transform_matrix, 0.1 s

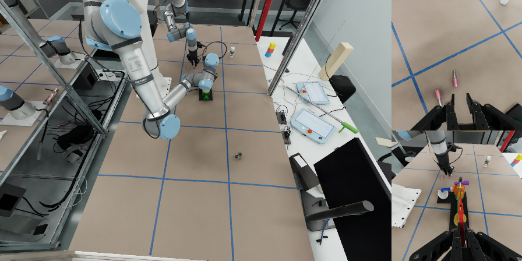R 443 -108 201, -3 52 -86, 100 6 1, 12. L 324 274 61, 8 15 -99, 89 -46 0, 33. Camera 402 -1118 1009, -2 56 -83, 100 6 1
right matrix: -0.059 0.998 -0.027 0.443 0.855 0.064 0.515 -0.108 0.516 0.007 -0.857 0.201; gripper: 0.012
left matrix: 0.455 0.887 0.077 0.324 0.875 -0.461 0.147 0.274 0.166 0.001 -0.986 0.061; gripper: 0.033

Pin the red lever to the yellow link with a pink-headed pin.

right matrix: -0.059 0.998 -0.027 0.443 0.854 0.065 0.516 -0.108 0.516 0.007 -0.856 0.201; gripper: 0.000
left matrix: 0.366 0.926 0.094 0.320 0.895 -0.378 0.238 0.291 0.256 -0.003 -0.967 0.059
